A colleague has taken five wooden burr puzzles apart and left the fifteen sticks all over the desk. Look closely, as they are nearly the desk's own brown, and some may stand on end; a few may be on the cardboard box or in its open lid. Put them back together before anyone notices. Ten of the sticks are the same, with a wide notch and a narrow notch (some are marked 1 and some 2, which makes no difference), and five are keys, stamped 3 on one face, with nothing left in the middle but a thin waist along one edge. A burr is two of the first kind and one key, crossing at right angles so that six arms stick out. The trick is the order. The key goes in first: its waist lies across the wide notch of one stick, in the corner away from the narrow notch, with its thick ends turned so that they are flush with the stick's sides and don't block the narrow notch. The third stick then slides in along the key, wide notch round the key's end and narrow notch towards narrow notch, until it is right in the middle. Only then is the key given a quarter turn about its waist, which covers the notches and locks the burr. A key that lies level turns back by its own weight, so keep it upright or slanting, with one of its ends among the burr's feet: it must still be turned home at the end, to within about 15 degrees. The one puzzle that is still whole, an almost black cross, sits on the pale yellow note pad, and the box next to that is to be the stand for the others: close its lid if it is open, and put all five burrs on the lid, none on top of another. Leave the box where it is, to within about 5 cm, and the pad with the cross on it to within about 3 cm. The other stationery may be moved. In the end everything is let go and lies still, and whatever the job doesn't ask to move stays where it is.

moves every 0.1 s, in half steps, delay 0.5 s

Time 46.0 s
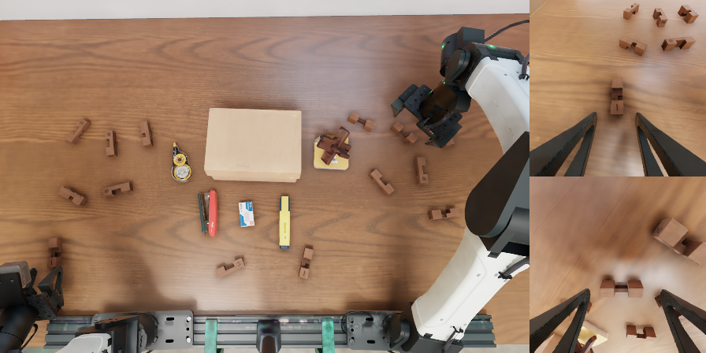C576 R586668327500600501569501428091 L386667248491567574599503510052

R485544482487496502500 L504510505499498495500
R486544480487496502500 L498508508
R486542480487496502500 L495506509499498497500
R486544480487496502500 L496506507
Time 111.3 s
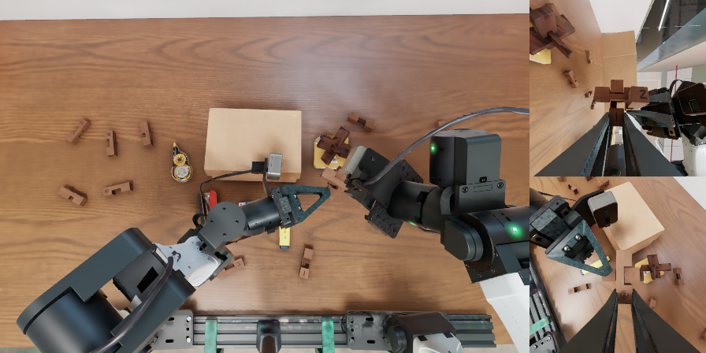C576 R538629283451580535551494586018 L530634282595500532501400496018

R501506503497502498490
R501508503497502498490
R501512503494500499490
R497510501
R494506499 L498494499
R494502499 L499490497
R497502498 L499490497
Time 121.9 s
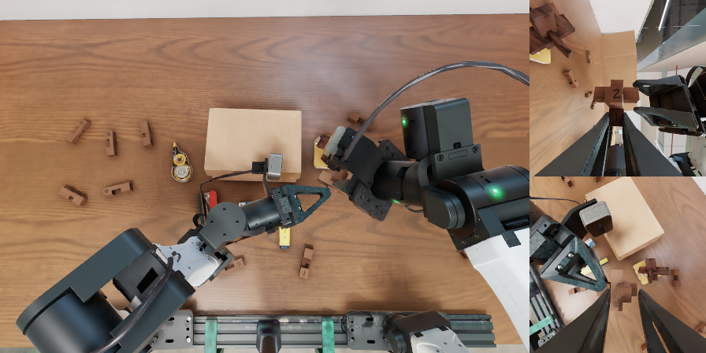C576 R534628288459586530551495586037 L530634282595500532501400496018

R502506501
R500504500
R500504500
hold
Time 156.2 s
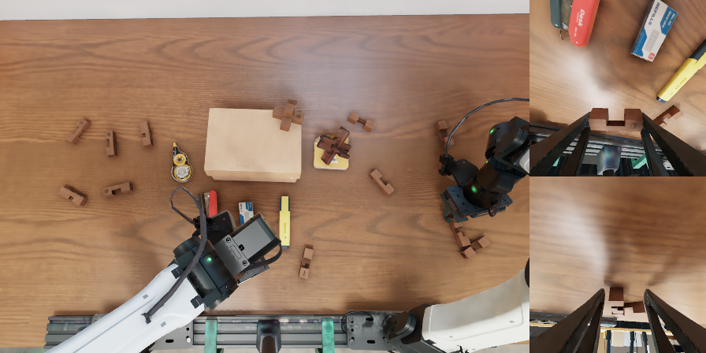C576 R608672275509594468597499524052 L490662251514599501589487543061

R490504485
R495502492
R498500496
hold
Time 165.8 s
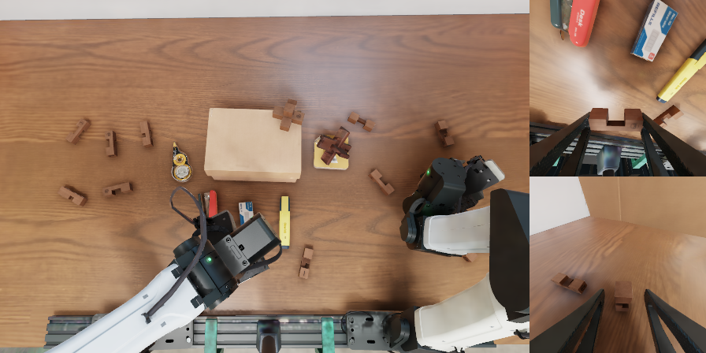C576 R614663300581536546550498413052 L490662251514599501589487543061

R477478491482498499500
R488468512480496498500
R498460534483492497500
R500454551481488496500
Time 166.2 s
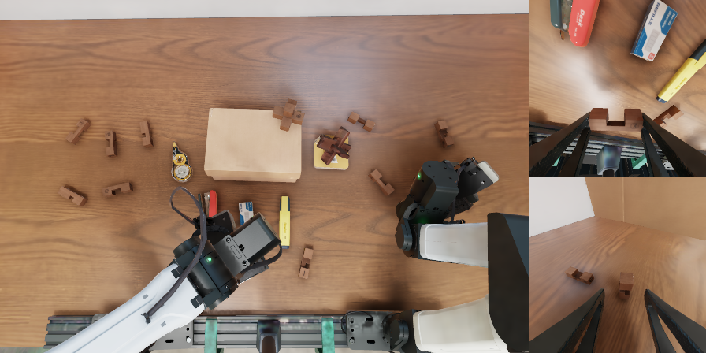C576 R607660297580537548553495415052 L490662251514599501589487543061

R502460550476484497500
R506466548472482500500
R509468547471480501500
R513468545471480501500
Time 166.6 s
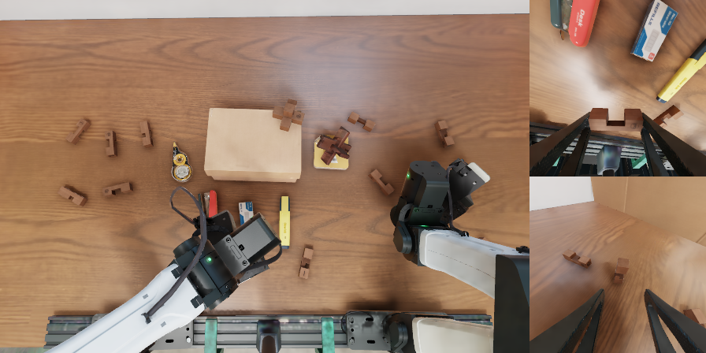C576 R604659294579545542555480419052 L490662251514599501589487543061

R513470540470478503500
R513470540470476503500
R515472537471476506500
R513474536471476506500
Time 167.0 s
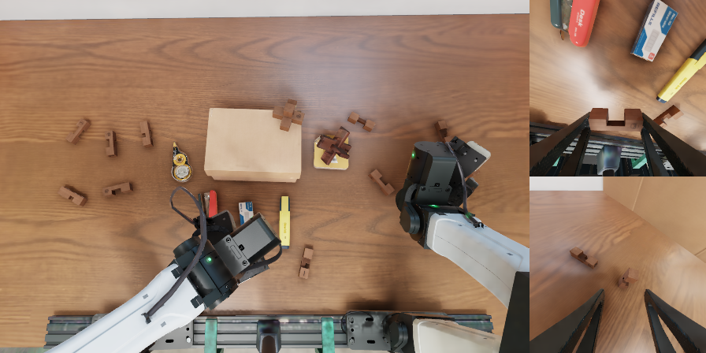C576 R604657299575553539561465429052 L490662251514599501589487543061

R514478532470474508500
R514484532468474506500
R514490527467472508500
R513494524466472510500
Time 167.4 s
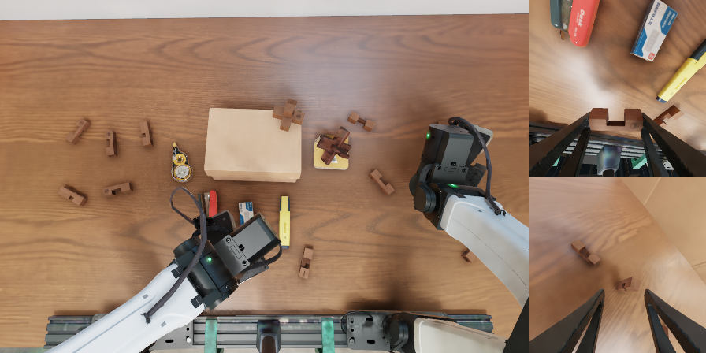C576 R606655302570562535569453445052 L490662251514599501589487543061

R512496519467472513500
R511494521468472514500
R512494519469470516500
R510496518471470517500
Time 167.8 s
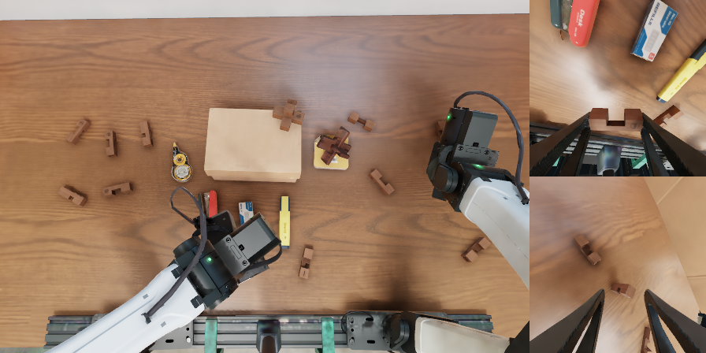C576 R608653304564571530576447462052 L490662251514599501589487543061

R510496515473468518500
R508496514472468520500
R508494510473468521500
R507494511477468523500
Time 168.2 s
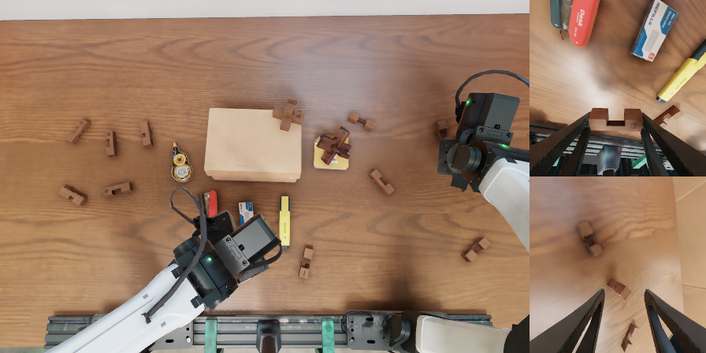C576 R609653304555580522583447483052 L490662251514599501589487543061

R505494508478466524500
R503494507479466527500
R501494505481466528500
R503494507482466529500
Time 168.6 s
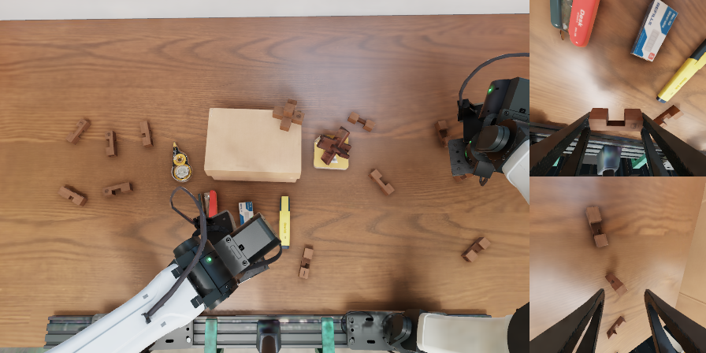C576 R611652303544589514589455504052 L490662251514599501589487543061

R501494505484466530500
R501494503488466532500
R501496505492468533500
R502496508495468532500
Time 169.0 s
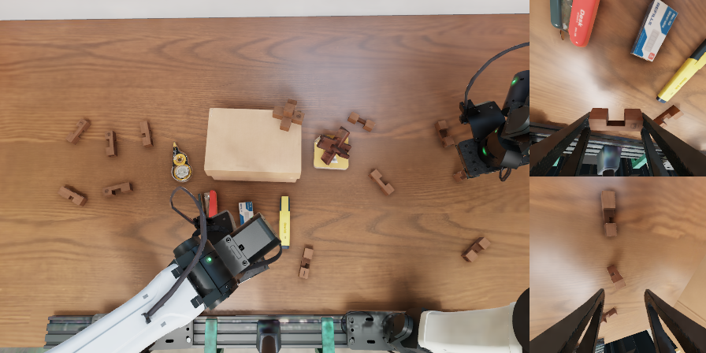C576 R612651301531595506592469523052 L490662251514599501589487543061

R503504511498474527500
R502510508498480522500
R501514505498486520500
R501512505500490516500
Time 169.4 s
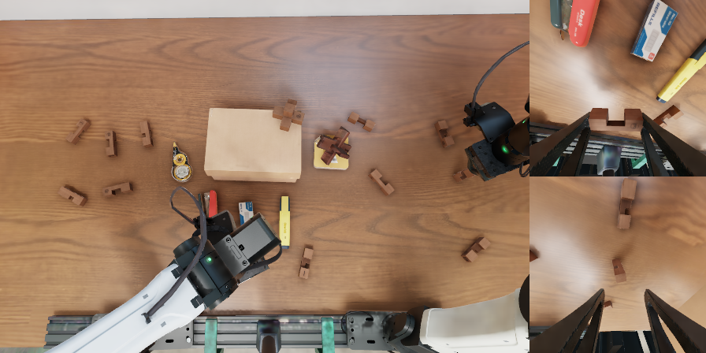C576 R612650299516599500591485539052 L490662251514599501589487543061

R502506508502494513500
R500502507502496508500
R502500508502498508500
R502500508501500505500
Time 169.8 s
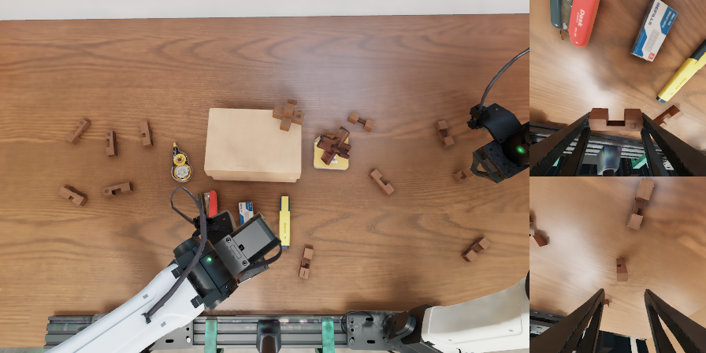C576 R613651298506600498587496549052 L490662251514599501589487543061

R502500508501500505500
R502500508
R501500505
hold
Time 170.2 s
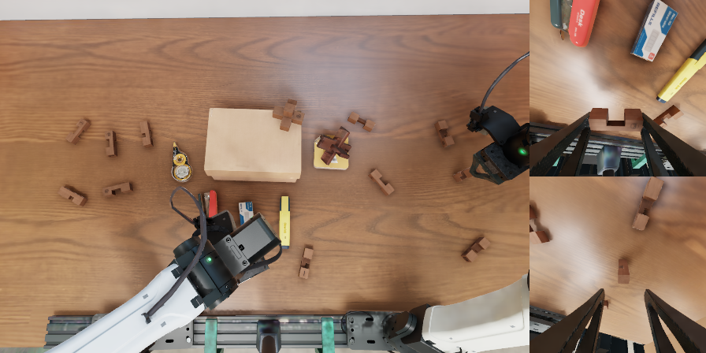C576 R613652298503600498586498552052 L490662251514599501589487543061

hold
hold
hold
hold
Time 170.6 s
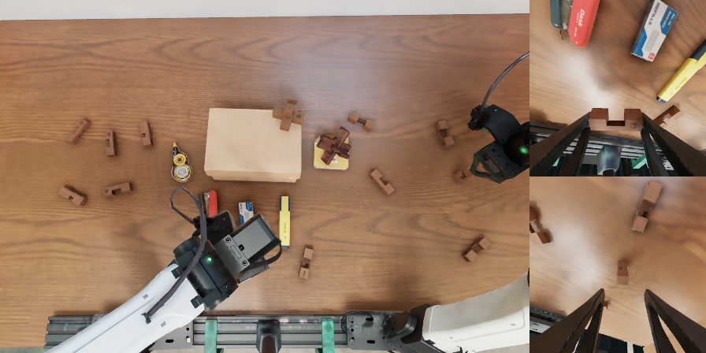C576 R613652299502600498586500552052 L490662251514599501589487543061

hold
R501522494497504501500
R500538488496506502500
R499550483495506504500
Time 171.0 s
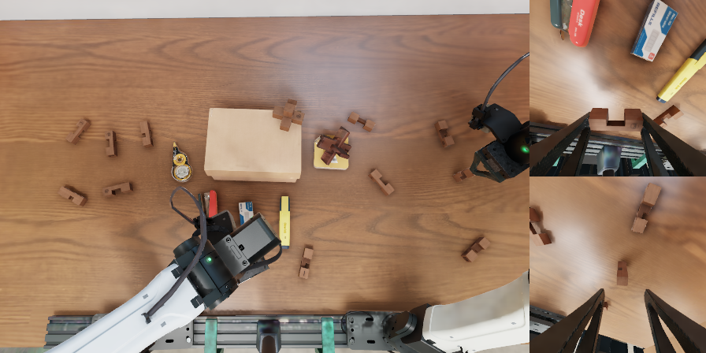C576 R613652299501600499586500552052 L490662251514599501589487543061

R495548478492506505500
R494546480492506505500
R493542484495506504500
R493538484496506502500
R493536484496504502500
R492532486496504502500
R491526492497502501500
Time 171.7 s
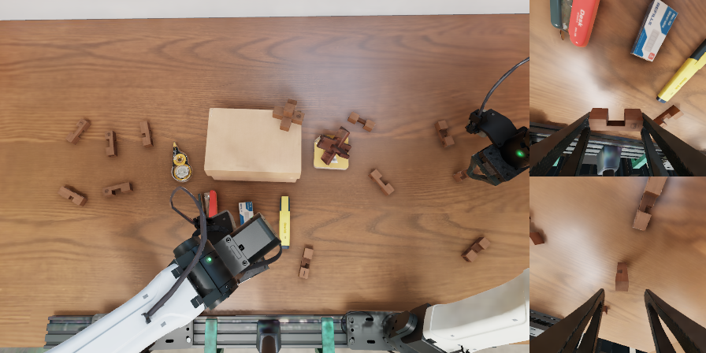C576 R614657298499600497586502550052 L490662251514599501589487543061

R489520498500500500500
R490516501501498498500
R488514497
R489514491
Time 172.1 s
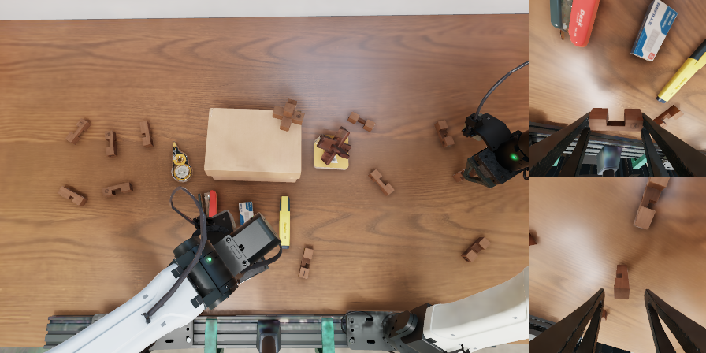C576 R614661298499600498587502550052 L490662251514599501589487543061

R489514491
R489514491
R489514491
R489514491
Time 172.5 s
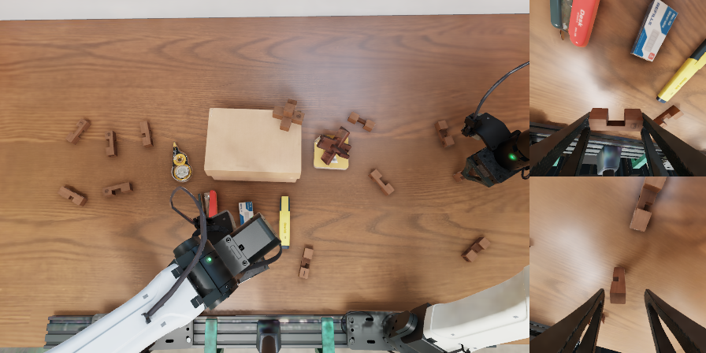C576 R615661299500600499587500550052 L490662251514599501589487543061

R491510492
R493504496
R496500500
hold
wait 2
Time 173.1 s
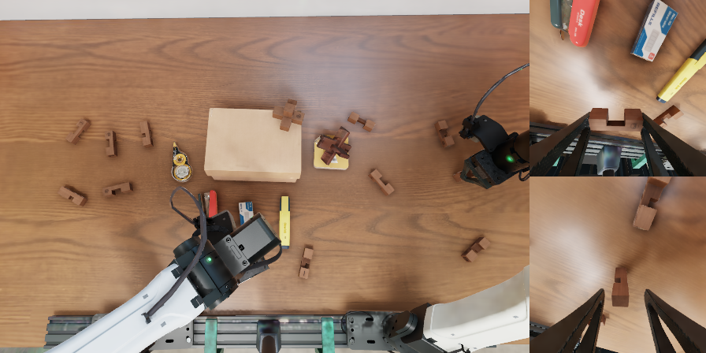C576 R614663298500600498587501550052 L490662251514599501589487543061

hold
hold
R502496501501500498460
R502496501501500498460
